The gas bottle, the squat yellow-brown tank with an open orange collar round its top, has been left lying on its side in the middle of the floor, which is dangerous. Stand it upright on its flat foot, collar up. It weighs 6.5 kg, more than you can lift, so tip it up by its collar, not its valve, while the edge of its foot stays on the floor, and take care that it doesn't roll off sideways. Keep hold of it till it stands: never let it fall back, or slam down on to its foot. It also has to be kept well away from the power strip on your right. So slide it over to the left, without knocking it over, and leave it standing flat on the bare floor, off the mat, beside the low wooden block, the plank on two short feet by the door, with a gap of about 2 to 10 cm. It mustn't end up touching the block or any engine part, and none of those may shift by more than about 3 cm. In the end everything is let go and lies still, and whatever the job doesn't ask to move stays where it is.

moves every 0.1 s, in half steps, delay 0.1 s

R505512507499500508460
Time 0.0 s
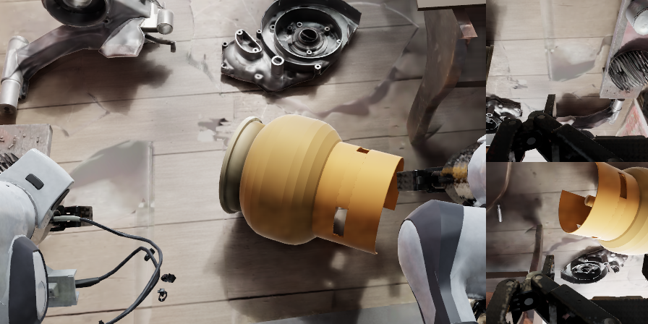C557 R570711374494587549400497493088e567672224 L428715360496588546400500492087e451672212

R510522516500502516460
R516540529500502528460
R517548535501504535468
R517552535501502538478
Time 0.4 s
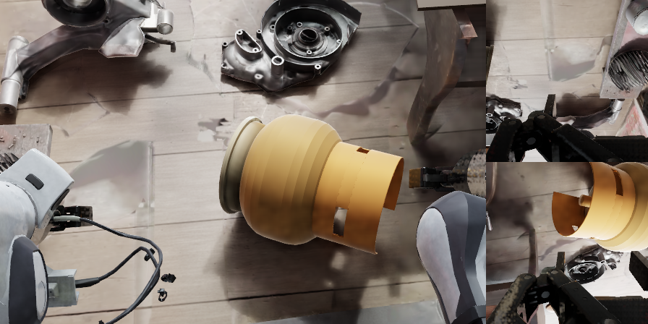C557 R573717378482585549402482495063e570669227 L428715360496588546400500492087e451672212

R515548534501502538487
R512544532501502538500
R512544532501504538500
R510542530501504538500
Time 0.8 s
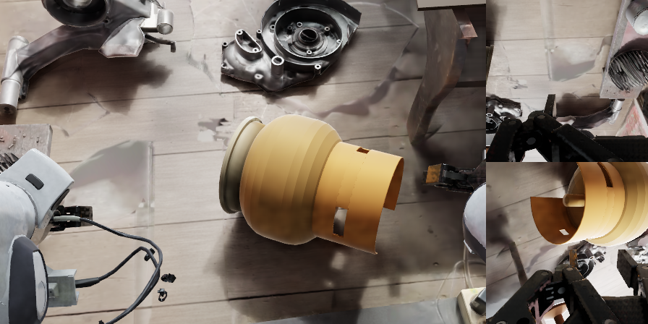C557 R576727384461577550410456498045e580664235 L428715360496588546400500492087e451672212

R508542529501504538500
R506540529501504538500
R504538529501502536500
R502536527501502536500
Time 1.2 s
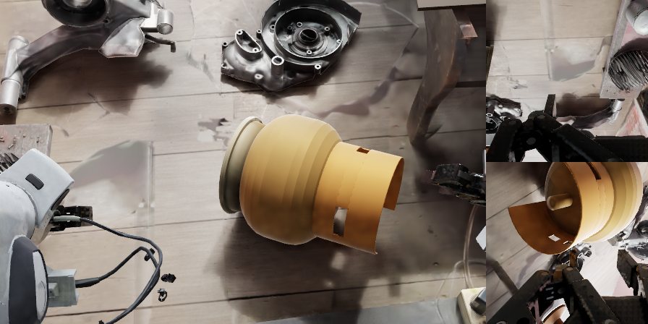C557 R577736389442564551426432502045e593662243 L428715360496588546400500492087e451672212

R503536525501504538500
R499536522501504538500
R497536522501504536500e560516545
R495532522499504536500e558520544
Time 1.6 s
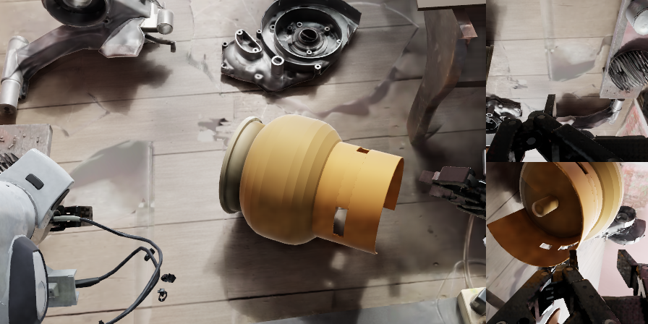C557 R577743393428546553448415504045e606665252 L428715360496588546400500492087e451672212

R496528518500504532500
R498520512501502522500
R495514509501502518500
R495512507501502518500
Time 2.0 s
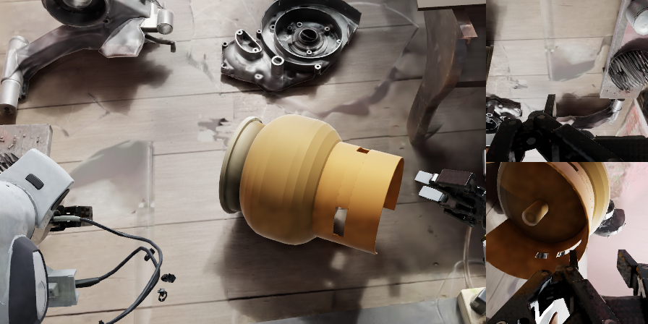C557 R576748396422531554467406506045e616669258 L428715360496588546400500492087e451672212

R495512507501502518500
R497512508502502516500
R499508506501502510500
R495508505501502510500
